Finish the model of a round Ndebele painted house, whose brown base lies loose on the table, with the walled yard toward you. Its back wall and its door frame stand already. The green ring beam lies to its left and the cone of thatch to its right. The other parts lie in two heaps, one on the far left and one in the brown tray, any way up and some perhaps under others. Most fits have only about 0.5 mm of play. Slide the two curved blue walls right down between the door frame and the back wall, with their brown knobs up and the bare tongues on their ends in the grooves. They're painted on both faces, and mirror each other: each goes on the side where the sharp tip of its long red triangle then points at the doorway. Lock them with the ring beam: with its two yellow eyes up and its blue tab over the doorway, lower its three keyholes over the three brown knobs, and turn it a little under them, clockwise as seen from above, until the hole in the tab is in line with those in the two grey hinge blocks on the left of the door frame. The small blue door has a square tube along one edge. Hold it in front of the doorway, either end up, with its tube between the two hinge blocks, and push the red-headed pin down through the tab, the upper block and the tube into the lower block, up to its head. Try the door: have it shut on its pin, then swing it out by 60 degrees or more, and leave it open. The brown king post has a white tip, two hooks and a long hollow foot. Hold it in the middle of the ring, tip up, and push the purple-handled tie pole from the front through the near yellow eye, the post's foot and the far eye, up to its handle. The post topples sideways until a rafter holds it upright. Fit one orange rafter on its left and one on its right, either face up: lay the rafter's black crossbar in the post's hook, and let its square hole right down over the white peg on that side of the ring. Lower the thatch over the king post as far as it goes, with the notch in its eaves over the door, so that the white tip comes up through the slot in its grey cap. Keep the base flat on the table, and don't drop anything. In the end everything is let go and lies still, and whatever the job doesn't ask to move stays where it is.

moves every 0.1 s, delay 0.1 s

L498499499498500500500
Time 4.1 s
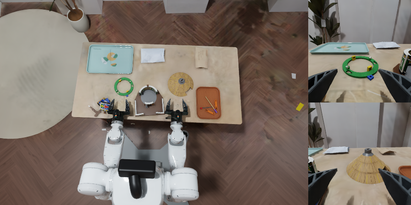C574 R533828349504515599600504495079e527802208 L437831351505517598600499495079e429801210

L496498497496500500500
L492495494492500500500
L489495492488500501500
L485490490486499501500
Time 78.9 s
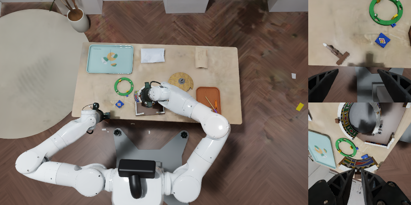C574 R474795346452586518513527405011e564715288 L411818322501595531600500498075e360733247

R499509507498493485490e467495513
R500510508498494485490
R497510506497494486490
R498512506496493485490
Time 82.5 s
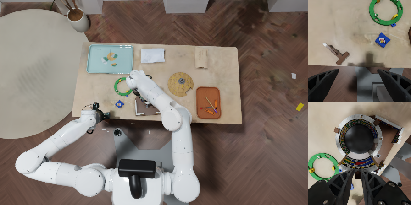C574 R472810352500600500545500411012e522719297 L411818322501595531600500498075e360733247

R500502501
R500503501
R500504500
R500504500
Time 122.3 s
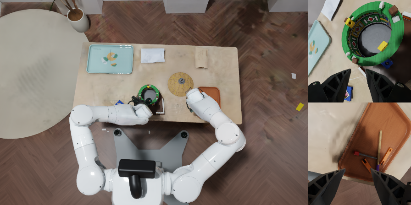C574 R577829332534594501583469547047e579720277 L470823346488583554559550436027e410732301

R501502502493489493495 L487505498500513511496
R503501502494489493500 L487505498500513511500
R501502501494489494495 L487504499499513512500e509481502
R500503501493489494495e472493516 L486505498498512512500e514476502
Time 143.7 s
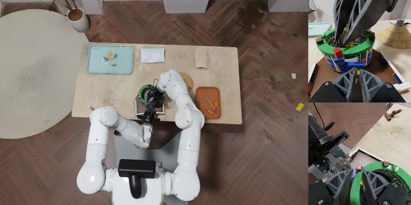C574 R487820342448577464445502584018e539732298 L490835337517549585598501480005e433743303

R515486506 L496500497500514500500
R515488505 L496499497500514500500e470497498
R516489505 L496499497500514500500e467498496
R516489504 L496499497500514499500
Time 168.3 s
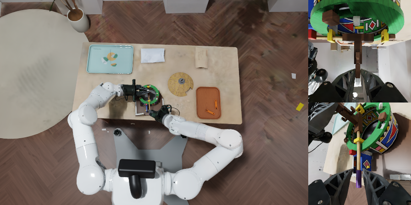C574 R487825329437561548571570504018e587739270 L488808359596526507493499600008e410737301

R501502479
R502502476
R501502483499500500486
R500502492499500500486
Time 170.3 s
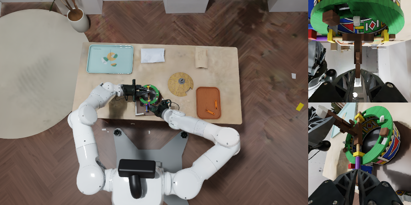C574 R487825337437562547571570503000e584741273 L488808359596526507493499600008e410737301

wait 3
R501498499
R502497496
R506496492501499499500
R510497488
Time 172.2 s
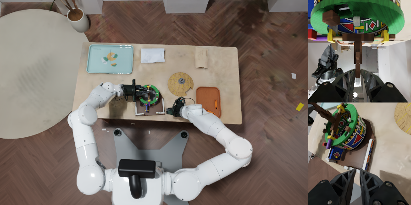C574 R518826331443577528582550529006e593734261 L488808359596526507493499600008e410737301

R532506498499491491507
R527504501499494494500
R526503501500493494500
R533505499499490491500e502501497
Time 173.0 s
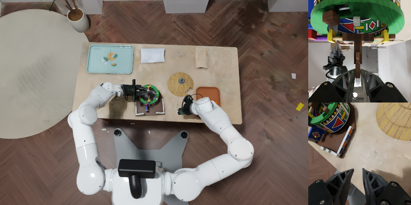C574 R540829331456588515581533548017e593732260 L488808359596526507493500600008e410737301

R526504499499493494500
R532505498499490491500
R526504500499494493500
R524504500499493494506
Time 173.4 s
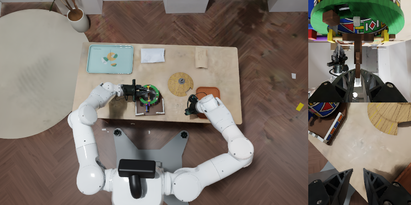C574 R551831331463592510578525557019e593730261 L488808359596526507493499600008e410737301

R532505499500490491506
R526504500500494493500
R525504499499493494500
R532505499499490491500
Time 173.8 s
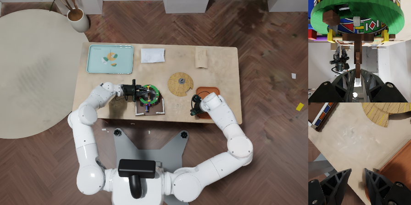C574 R562832331471596506573518566025e592729262 L488808359596526507493499600008e410737301

R526503499500494493500
R525503499500493494500
R533505499499490492500
R526504499499494493500
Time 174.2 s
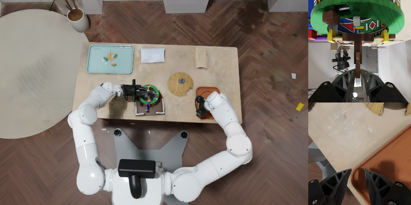C574 R575834331483598502564510576025e591727264 L488808359596526507493500600008e410737301

R523503499500494494500e500502501
R526504499500492493500
R525504499499494494500
R514503497499497496500
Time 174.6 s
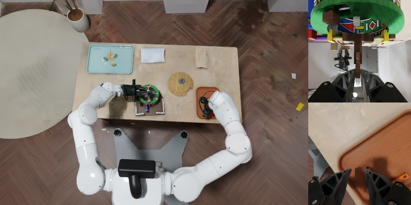C574 R585835331491600501557504582025e590727265 L488808359596526507493500600008e410737301

R512503498499497497500
R513503498499496497500
R513503498500497496500
R510503497500497497500
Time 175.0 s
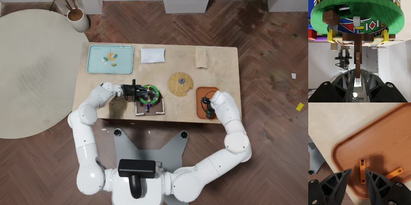C574 R590836331496600501553502585025e589727266 L488808359596526507493500600008e410737301

R508502498499498498500
R507501498
R507502499500498498500
R508503498500497498500
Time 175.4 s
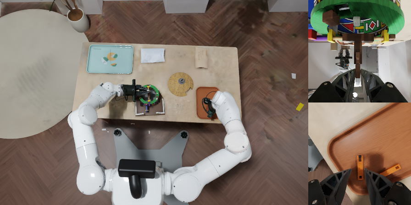C574 R592836331498600500551501586025e589727267 L488808359596526507493500600008e410737301

R508502498499498498500
R506502498
R502502498
R501502497
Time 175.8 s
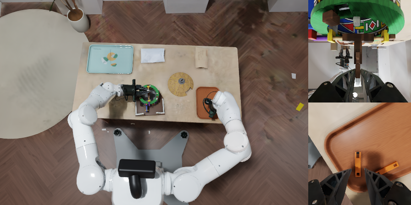C574 R594836331499600500549500587025e589727267 L488808359596526507493500600008e410737301

R501501497
R501501497
R500501498
hold
hold
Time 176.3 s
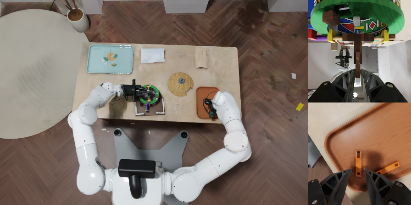C574 R594836330500600500549500587025e589727267 L488808359596526507493500600008e410737301

hold
R500502499
R500504500
R500509500
R500511501
R499513501
R499512501
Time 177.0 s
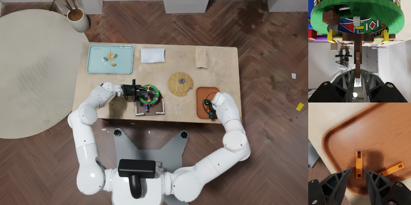C574 R594841330500600499549501587025e588729268 L488808359596526507493500600008e410737301

R499510501500499500500
R499508502
R499507502
R499507501
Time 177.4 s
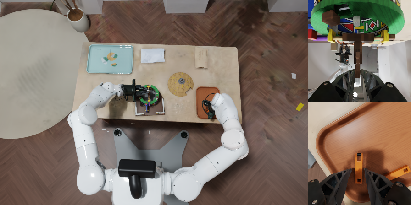C574 R594844330500600499549501587025e588731269 L488808359596526507493500600008e410737301

R499505501
R499505502
R499505503
R499503502501499500475
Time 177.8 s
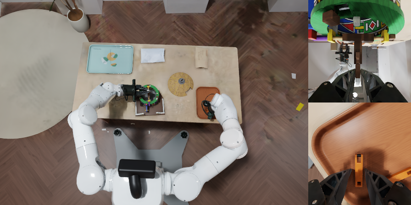C574 R594846330500600499549501587025e587732270 L488808359596526507493500600008e410737301

R499501501501499500475
R499501500500500500487
R499501500500500500487
R499501500500500500487
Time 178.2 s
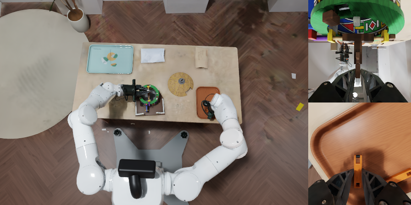C574 R594846330500600500548500588014e587732270 L488808359596526507493500600008e410737301

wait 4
R500497500
R500494500
R495488501500499500490
R490483504501498501490
R479481508501496502490
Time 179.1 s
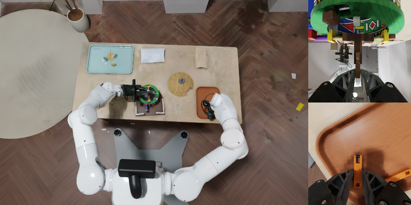C574 R592843331499600500547500589014e587730270 L488808359596526507493500600008e410737301

R473481510501496503490
R479487508501497502490
R477490509502496503490
R470491510501495503490
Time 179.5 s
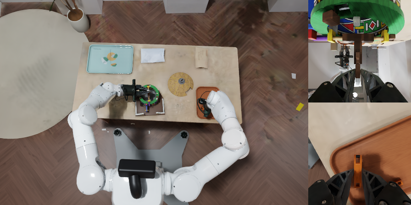C574 R584838333497600500543501590014e587727270 L488808359596526507493500600008e410737301

R468490512501494503490
R468489512502494504490e497500504
R467489511502494504490e497501503
R468491510501495504490
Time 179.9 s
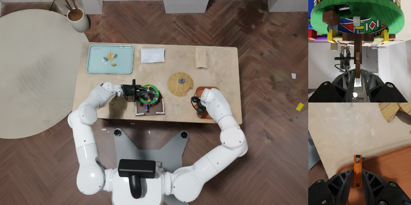C574 R570834338491600502534501594014e585727272 L488808359596526507493500600008e410737301

R468491510501495503490
R467490510501494503490
R469491510501494503490
R469490511501495504490
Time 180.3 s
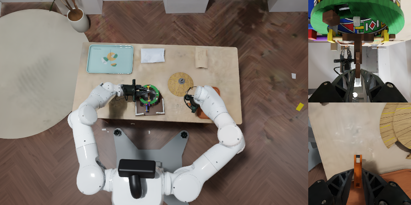C574 R559832341487599502528502596014e582726275 L488808359596526507493500600008e410737301

R467489511501495504490
R469490510502495503490
R469491510502494503490e493503507
R467490511501494504490e491505509
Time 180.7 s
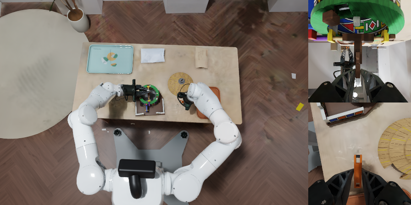C574 R546828344483598502520501598014e579726279 L488808359596526507493500600008e410737301

R468490511501495504490
R469490511501495503490
R467491510501495503490
R469491510501495503490
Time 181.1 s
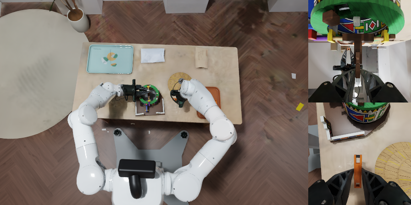C574 R533825348478598502513501599014e574727283 L488808359596526507493500600008e410737301

R470491510501495504490
R468490511502494504490
R470491510502495503490
R469490510501495503490
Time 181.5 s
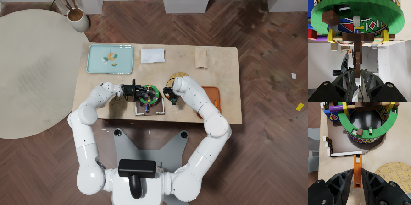C574 R521822352473596502505500600014e568727287 L488808359596526507493500600008e410737301

R469490510501495503490
R471491510501495503490e485507508
R483494506500497502490e492507505
R485495506501498503490
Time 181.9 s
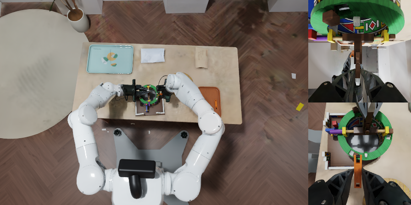C574 R509819355470595500497499600014e562728291 L488808359596526507493500600008e410737301

R485495506501498502490
R485495505501498501490
R488495504500498501490
R491496504500498501490
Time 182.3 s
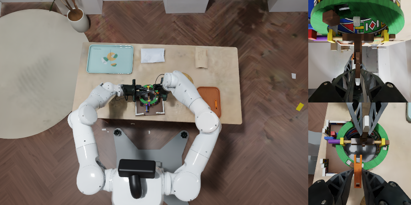C574 R503817357467594500494498600014e559729292 L488808359596526507493500600008e410737301

R493497504
R493497503501499501490
R493497502
R493497503500499501490
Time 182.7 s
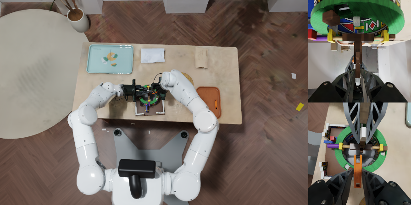C574 R501817358466594500492497600014e557729293 L488808359596526507493500600008e410737301

R493497503
R496497502
R498498501
R500498501
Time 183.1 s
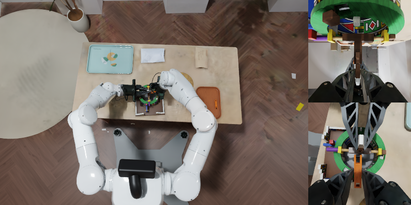C574 R499816359466594499492498600014e556730294 L488808359596526507493500600008e410737301

R500498501
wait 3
R498499501
R497500501
R496501500
R496501500
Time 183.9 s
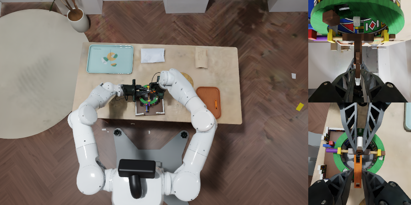C574 R498816359466594499492498600014e555730294 L488808359596526507493500600008e410737301

R497501500
hold
hold
hold
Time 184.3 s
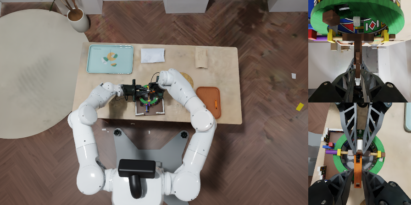C574 R497816359466594499492498600014e554730294 L488808359596526507493500600008e410737301

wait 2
R500502500
R500503500
R500503499
R500504499
R500504499
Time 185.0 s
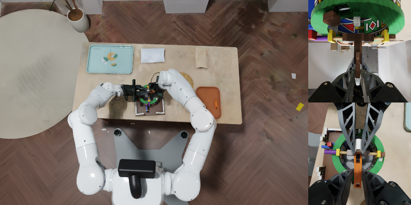C574 R497817359466594500492497600014e554730294 L488808359596526507493500600008e410737301

R500504499
R500505499
R500507499
R500505499
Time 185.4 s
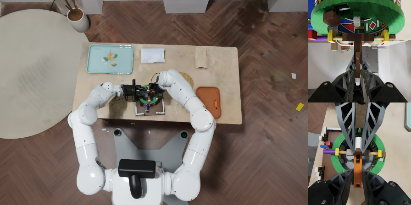C574 R497818359466594500492497600014e554731295 L488808359596526507493500600008e410737301

R500502499
hold
hold
R500501499499499503490
R499502499499499506490
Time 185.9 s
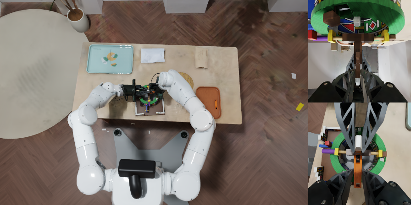C574 R497819359465594500492497600014e554732295 L488808359596526507493500600008e410737301

R499502499499500507490
R499502499499501507490
R499502499499501506490
R499502499499500506490
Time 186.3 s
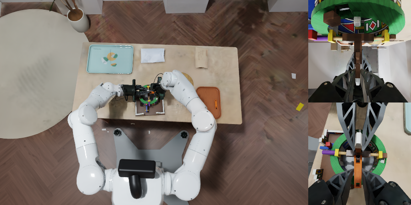C574 R497820359456590499492497600014e556735294 L488808359596526507493500600008e410737301

R499502500499500506490
R499501500499500507490
R499501499499500507490
R499501499499500506490
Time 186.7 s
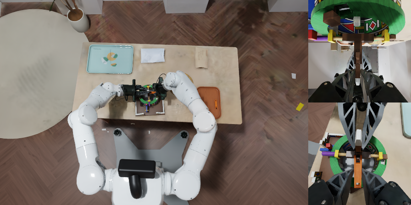C574 R496821359449586498491498600014e558737293 L488808359596526507493500600008e410737301

R499500499499500504490
R499500500500500503490
hold
hold
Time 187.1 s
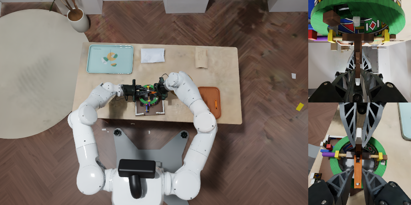C574 R496821359445583497491497600014e558738293 L488808359596526507493500600008e410737301

hold
hold
R499500499500500501514 L500500500500500500514
hold
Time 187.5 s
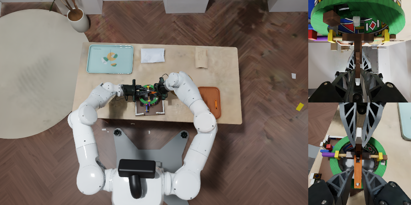C574 R496821359444583497491497600015e559739293 L488808359596526507493500600010e410737301

R500499500500500500496 L500501500500500500496
R502499502500501500488 L500501499499500500490
R502500501500500500494
hold
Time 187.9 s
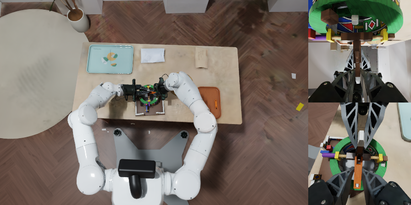C574 R496821359444583497491497600014e559739292 L488808359596526507493500600008e410737301

hold
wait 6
R500500500500500500504 L500500500500500500506
R500499500 L500500500500500500506
R502497501500501500505 L499500500501500500507
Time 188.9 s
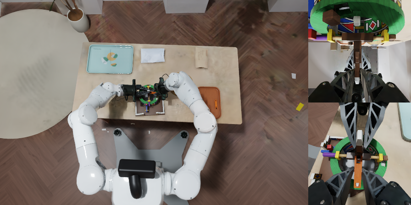C574 R496821359444583497491498600016e559739292 L488808359596526507493500600012e410737301

R503495501
R506491501 L494498500500500500505
R507490500 L490497500
R512490500500503500500 L483495501
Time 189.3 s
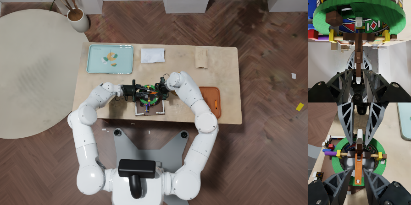C574 R498819359444583497492498600020e561738292 L487808358596526506493500600019e409737300

R515491499500505500500 L479493500500498501500
R519493499500507500500 L477492501501494502500
R521496498500508500500 L478490500501492503500e476478490
R524500496500510500500 L481489499500489504500e476472488
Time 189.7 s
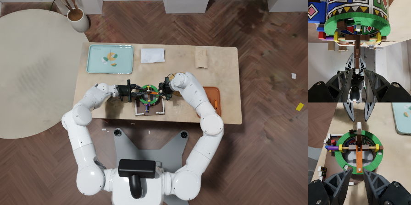C574 R506817358445583502501498600020e568736288 L478806358595529513487500599019e403730298

R526502495500511500500 L485487501500486504500
R527504494499511500500 L486489498499486505500
R527504495499512500500 L484491498499484506500
R527505495500513500500e523506480 L482493499499484505500
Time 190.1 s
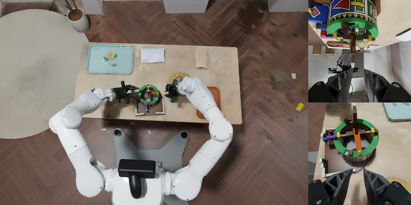C574 R518819356446584511519499598020e577736281 L472802359587536534464499593019e396718293

R527505494500513500500e522507478 L481493498498486504500
R526504494499512501500 L481496498498488504500
R526504495499512501500 L483496499498490503500
R527505495500513500500 L486497499498493501500e490493490
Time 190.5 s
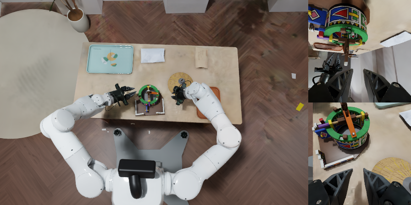C574 R530821354449584520537500593020e585737273 L465801358577542547448499586019e393710289

R527505494500512500500 L489497500499495500500e490497492
R526504494499512501500 L494498500489491493500
R527504495499513500500 L498498500478486485500
R527505495500512500500 L501498500470482479500
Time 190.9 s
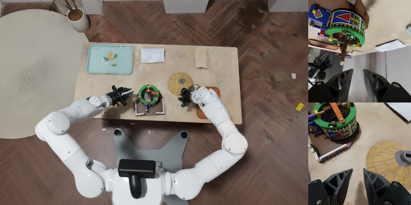C574 R541824352455584528553500585020e590738265 L461801358575544550438519576019e388711285

R527505495500512500500 L501499500466480475500
R528505495499513500500 L502498500465479474500
R527505495500512500500 L501498500464479475500
R527505495500512500500e508506481 L502497500465480474500
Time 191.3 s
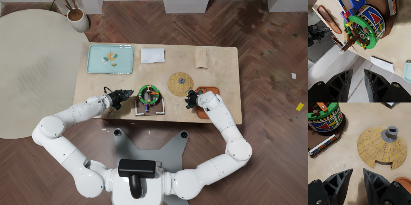C574 R552826350460585535566500575020e594738259 L462801358574544550436568536019e382716282

R527505494499513500500e507506482 L500498501465479474500e485518489
R527504495500513501500 L499500500464479475500e486517489
R527505495500512500500 L500498500464479475500
R528506495499512500500 L501498500465480475500
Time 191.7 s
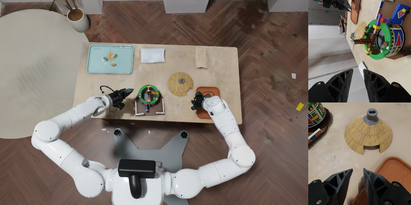C574 R565829348468585542580501560020e597740252 L462801358575543550471589466019e376722278

R527505495499513500500 L501499500465480475500
R530505495500513499500 L500500500464479476500
R529505495500512500500 L500500499464479476500e492513491
R528505495500512500500 L500499499470483479500e492514491
